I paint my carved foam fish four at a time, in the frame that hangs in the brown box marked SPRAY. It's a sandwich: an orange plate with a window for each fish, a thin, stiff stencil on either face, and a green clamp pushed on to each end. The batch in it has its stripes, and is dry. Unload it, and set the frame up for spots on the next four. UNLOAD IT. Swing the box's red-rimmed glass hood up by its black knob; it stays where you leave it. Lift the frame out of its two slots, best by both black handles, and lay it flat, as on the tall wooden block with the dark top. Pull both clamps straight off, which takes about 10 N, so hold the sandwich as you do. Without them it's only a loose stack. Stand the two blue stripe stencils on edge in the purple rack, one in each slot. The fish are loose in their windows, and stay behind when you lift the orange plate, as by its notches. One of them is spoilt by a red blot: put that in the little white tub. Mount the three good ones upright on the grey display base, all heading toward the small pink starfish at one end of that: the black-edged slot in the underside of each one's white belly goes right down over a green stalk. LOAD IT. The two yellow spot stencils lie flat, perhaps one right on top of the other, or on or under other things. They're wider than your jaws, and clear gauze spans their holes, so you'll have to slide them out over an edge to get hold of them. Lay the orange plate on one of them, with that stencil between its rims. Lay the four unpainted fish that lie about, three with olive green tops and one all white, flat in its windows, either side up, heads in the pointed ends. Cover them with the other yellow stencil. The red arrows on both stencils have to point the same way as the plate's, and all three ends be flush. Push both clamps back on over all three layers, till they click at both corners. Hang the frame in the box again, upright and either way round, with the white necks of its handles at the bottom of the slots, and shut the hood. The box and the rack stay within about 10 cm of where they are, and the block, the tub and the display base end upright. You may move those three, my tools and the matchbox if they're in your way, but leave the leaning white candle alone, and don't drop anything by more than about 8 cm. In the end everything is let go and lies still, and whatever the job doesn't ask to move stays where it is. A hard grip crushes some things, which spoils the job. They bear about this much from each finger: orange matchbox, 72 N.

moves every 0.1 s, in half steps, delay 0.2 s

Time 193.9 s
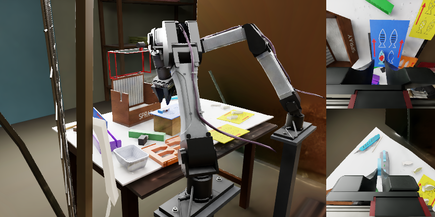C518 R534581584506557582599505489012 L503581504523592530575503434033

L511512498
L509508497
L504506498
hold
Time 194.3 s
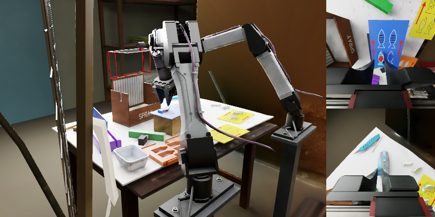C518 R534581584506557582599505489012 L504583503523593529574503433033

hold
hold
hold
R502502501 L502500501
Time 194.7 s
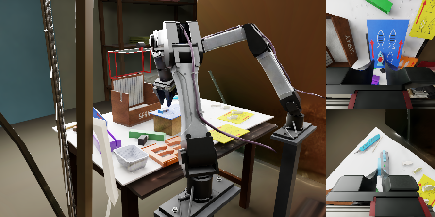C518 R534581584506557582599505489012 L504583503522593529574503433033

R504502500 L503502502
R506504502 L504504500498502499500
R508502503 L504504500
R509496504 L504508500
R509494504 L504512500496502500500
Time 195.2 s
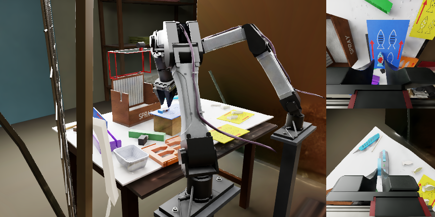C518 R534582584506558582599505489012 L504584504522593529574503433033

R511492502 L506516502
R511486502 L506518502
R509484501499500502490 L503518502494500498500
R508480503 L500518500
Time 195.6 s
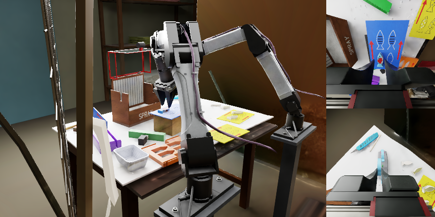C518 R536585585508558581599503489012 L505584504523593528573503432033

R506480502 L500518500
R507482500 L502514501
R506482499501500503490 L502510501
R506480499 L500510500
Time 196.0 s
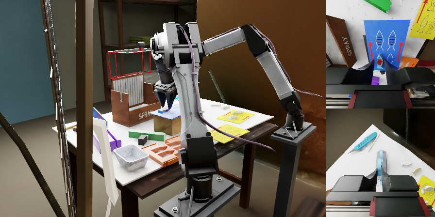C518 R537586585509559581599502488012 L505586504523594527573502432033

R504476500 L500510500
R504478500501500503490 L500510500
R504478500 L500510500
R503476502 L500510500
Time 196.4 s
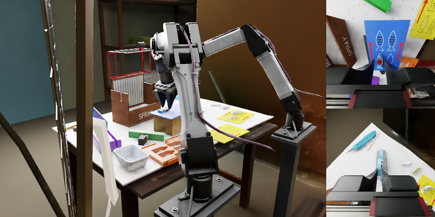C518 R538587585509559580599501488012 L505586504523594527573502432033

R502476501 L500506500
R502476501
R502476501
R502476501
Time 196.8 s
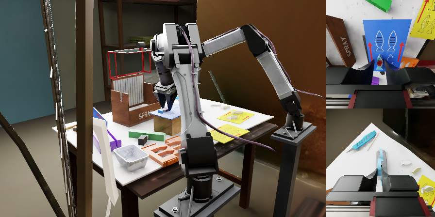C518 R538587585509559580599501488012 L505587504523594526573501432033

R500476500
R499476502
R497478501
R497488501
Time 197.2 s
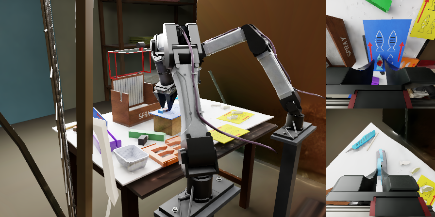C518 R538586585509559580599501488012 L505587504523594526573501432033

R497494501
R496496502
R497496501
R497496501
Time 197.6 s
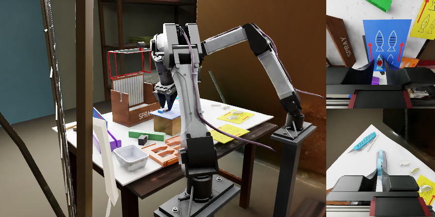C518 R538585585508559580599502488011 L505587504523594526573501432033

R497496501
R497496501
R497496501
R497496501
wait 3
L500500500498500499479
L500500500498500499479
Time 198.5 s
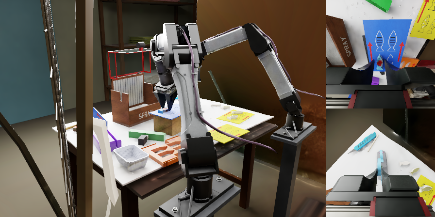C518 R538584585508559580599502488012 L505587504523594526573501432033

L500498500500500500488
R500500500 L502498501500500500492
R501500498 L500488500502500501492
R503500499 L500480500504500500492
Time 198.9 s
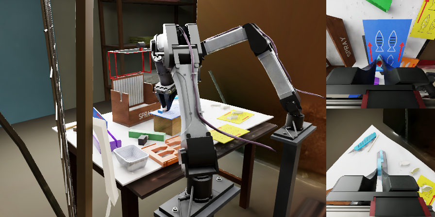C518 R538584585508559581599502488012 L505588504523594525573500432020

L501468503508500503490
R504502500 L501456503511500502490
R504506500 L485446479513494499490
R506506499 L470436454515488495490
R506508499 L449432413517478492490
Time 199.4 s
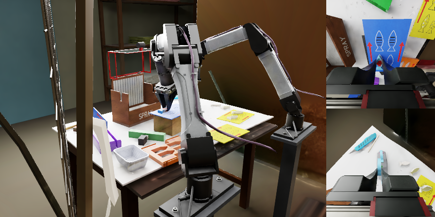C518 R538583585508558581599503488012 L505588503523594525573500432020

R507508500 L427434388517470492490
R508510498 L420454365512464493490
R511514498 L422478359506462494490
R509514497 L432502351500460496490
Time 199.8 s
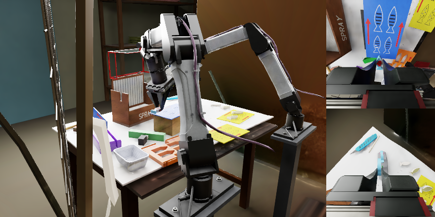C518 R538583585507558581599504488012 L494582486522592532583500444020

R507510500 L438514348499458497490
R504504500 L447520347499458502490
L448524348500456504490
L452524364500460507490
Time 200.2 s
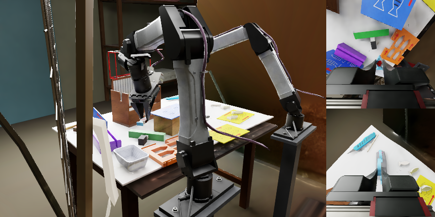C518 R539584585508559581599502488012 L483586460517593532594494466020

L451524380500464512490
L462518408500474512490
L472512429499482513490
L484502459500492512490
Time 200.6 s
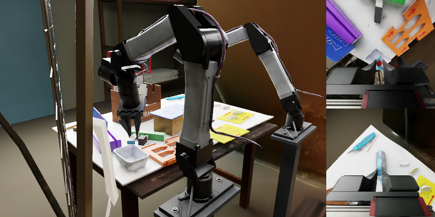C518 R539584585508559580599502488012 L476591439509594534599494489020

L491496477501498510490
L493492488502500508490
L495492490502500508490
L495492490502500508490
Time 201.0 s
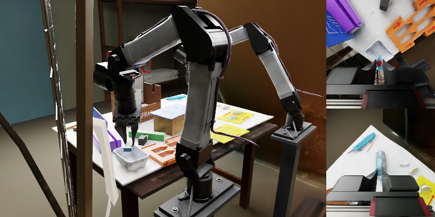C518 R540584585508559581599502488012 L474593436506594533600496493020

L495492490502500508490
L495494492502500508490
L497496493
L500500496
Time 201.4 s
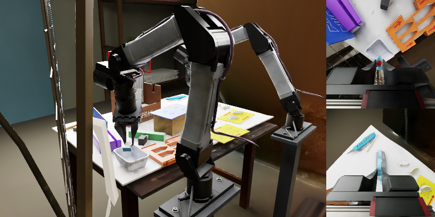C518 R540584585508559581599502488012 L474592435504594534600499493020

hold
hold
hold
hold
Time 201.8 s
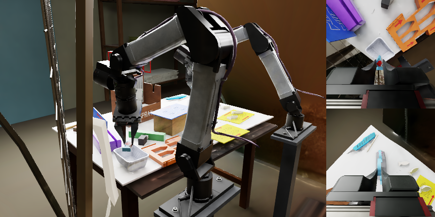C518 R540584585508559581599502488012 L474592434503594534600500493020

L501504506
R501500498 L504510512
L506522520
L510532525
R501498498 L515544524497500493490
L518554516495498490490
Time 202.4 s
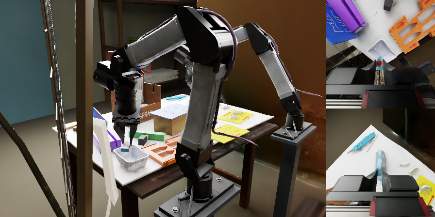C518 R540585585508559580599502488012 L472593437499593536600504493020

R503498499 L517554511495498490490
R500500500 L515538507494498491490
L514532504495500492490
L512530503495500492490
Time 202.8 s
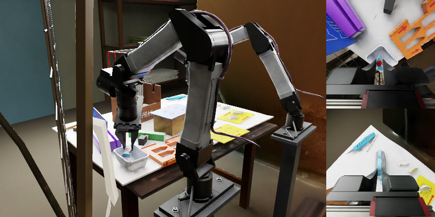C518 R540584585508559581599503488012 L473600439500593536600502493020

L512532503495500492490
L512532503495500492490
L512528503494500494490
L513530501495500492490
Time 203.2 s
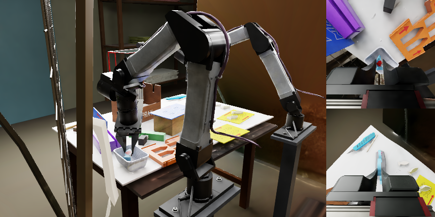C518 R540584585508559581599503488012 L473602439500593536600502493020

L512530503495500492490
L513528501495500492490
L513520501497500493490
L512516503497500493490
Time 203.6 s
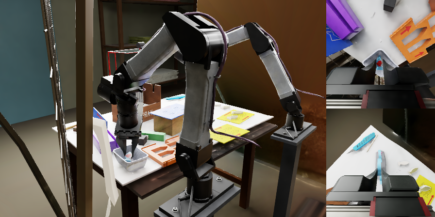C518 R540584585508559581599503488012 L473605439500593536600502493020

L511514502496500495490
L509512504496500495490
L509512504497500493490
L508510503496500495490
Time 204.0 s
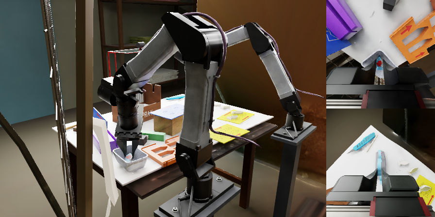C518 R540584585508559581599503488012 L473606439501594535600502493020

L505506503
L503500502
hold
hold
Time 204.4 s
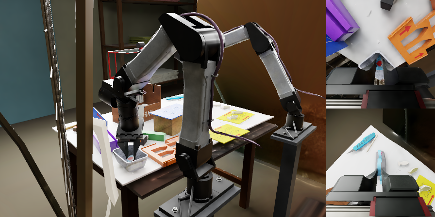C518 R540584585508559581599503488012 L474607439503594534600500493020

hold
R500504500
R500508500
R503514499499500497490
R503518499499500494490
R503520499497500493490
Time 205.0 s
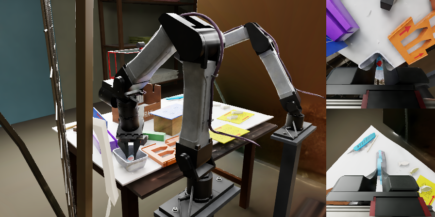C518 R540584585508559581599503488012 L474607439503594534600500493020

R503524499497500493490
R503530499495500492490
R503534499497500491490
R503540499495500490490
R503544499495500490490 L498498503
R503542499495500490490 L498498503
R503538499495500490490
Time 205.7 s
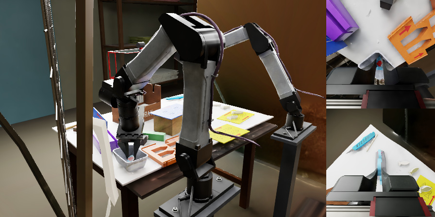C518 R540586585509559580599502488012 L475607439503594533600499493020

R503534499497500491490
R503532499495500492490
R503528499495500492490
R503528499497500493490
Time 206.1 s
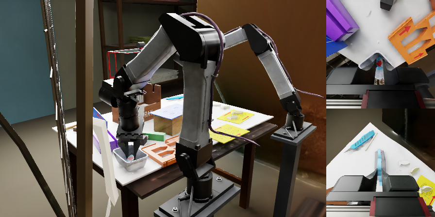C518 R540587585509559580599501488012 L474607439503594534600500493020

R503528499497500493490
R503528499495500492490
R503524499497500493490
R500514500
R500500500500500500490
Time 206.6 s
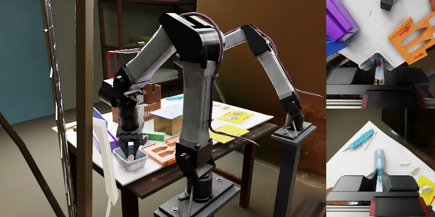C518 R540590585510560580599499488012 L474607439503594534600500493020

hold
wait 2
R500500500500500500518 L500500500500500500514
R500500500500500500518 L500500500500500500511
R500500500500500500515 L500500500500500500508
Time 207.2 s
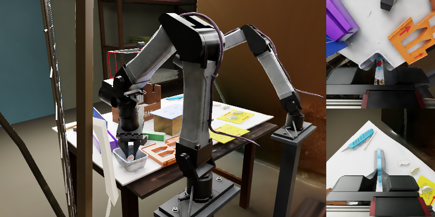C518 R540590585510560580599499488013 L474607439503594534600500493023

hold
hold
hold
hold
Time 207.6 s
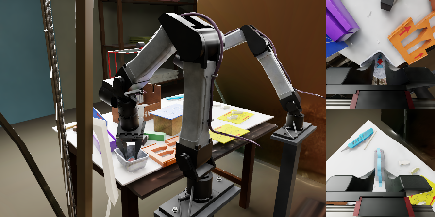C518 R540590585511560579599498488028 L474607439503594534600500493031

hold
R500494500 L500492500
R500490500 L499482502
R500488500 L497464501
R499486502502500504500 L496450502
R497480501503500507500 L496438502505500503500
R497476501503500507500 L494434506507500507500
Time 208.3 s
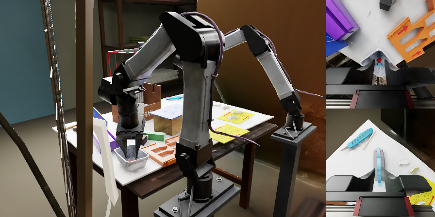C518 R541590585511560579599497488028 L475604439505595531600497493031

R497474501503500507500 L494436506509500508500
R497474501503500507500 L495452504507500507500
R497468501505500508500 L496470502505500503500
R497462501505500510500 L497482501
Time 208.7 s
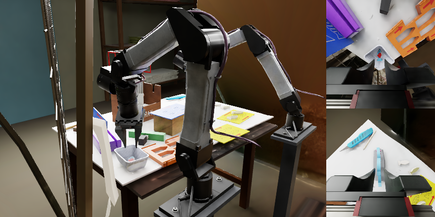C518 R541590585511560579599498488028 L474595439504594533600498493031

R497456501505500510500 L497486501
R497450501507500512500 L500488500
R497452501507500512500 L500490500
R497450501507500512500 L499490502
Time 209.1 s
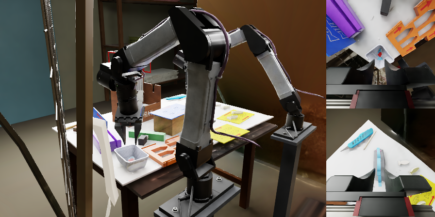C518 R540589585511560579599498488028 L474594439504594533600498493031

R497450501507500512500 L499492502
R497454501505500510500 L500494500
R497456501505500510500
R497456501505500510500
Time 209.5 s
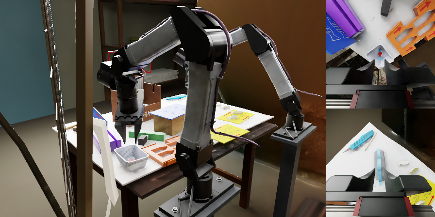C518 R540587585510559580599500488028 L474593439503594534600499493031

R497454501505500510500
R497452501507500512500
R497454501505500510500
R497456501505500510500
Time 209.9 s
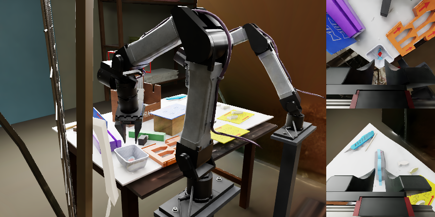C518 R540586585509559580599501488028 L475593439503594534600499493031

R497460501506500509500
R497462501506500509500
R497462501506500509500
R497462501506500509500
R499466502505500508500
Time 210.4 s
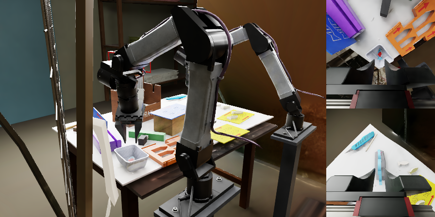C518 R540585585509559580599501488028 L475593439503594534600499493031

R500482500
hold
hold
R500504500
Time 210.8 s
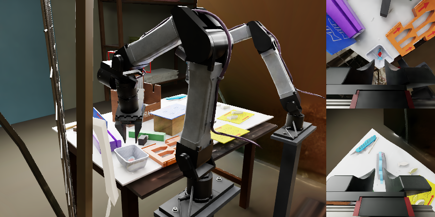C518 R540580585506557582599506488028 L475593439503594534600499492031

R500504500
R500504500
hold
hold
R500504500
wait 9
L498494511498506506500
L496488524500514512500
L496474547498530522495
L495466566495542533495
L495474589498552551494
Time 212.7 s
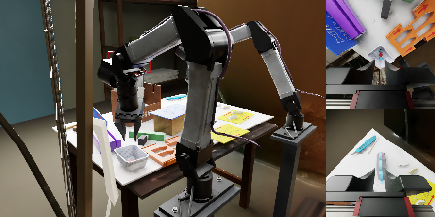C518 R540580585506557582599506488028 L474590443501594535599504487029

L491488602498554563500
L503494606501550572500
L511498605502544575500
L535502594505536577495
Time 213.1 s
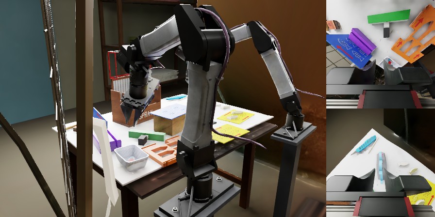C518 R540580585506557582599506488028 L474584460487589544588531463024

L550500585508532579495
L576488570517524577495
L589474558524518577500
L605468532531508570500
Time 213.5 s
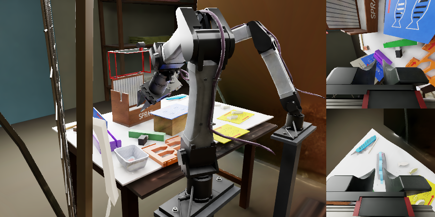C518 R540580585506557582599506488028 L484578486467567567551572454019

L613464513535502563500
L622480488537494553495
L624498473537488546495
L607568474522480536500
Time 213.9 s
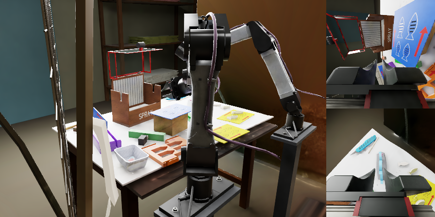C518 R540581585507557582599506488028 L509564497462527588521596480015

L588620481508474532500
L551652483494472527500
L529652481486474525500
L510612480489478517500
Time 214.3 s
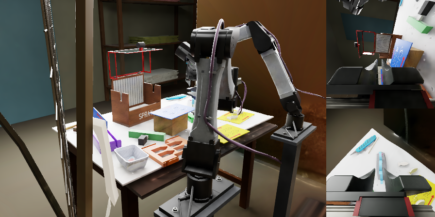C518 R540581585507557582599506488028 L528571499458505591512599500013

L509580482495482511500
L498546482497486508500
L486532484494486506500
L481522485495488504500
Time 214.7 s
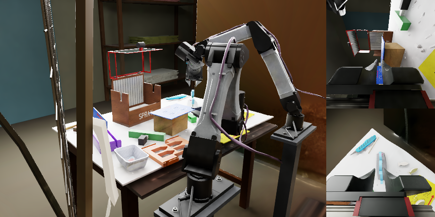C518 R540581585507557582599506488028 L531588498451503587504600499013

L480520487496488502500
L480520487496490502500
L480520487496490502500
L483522486496490502500
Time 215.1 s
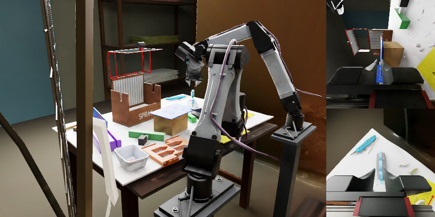C518 R540581585507557582599506488028 L530588498449503586503600498013

L487522487496492502500
L487522487496492502500
L489522488496492502500
L489522488496492502500
L490518489496494502500
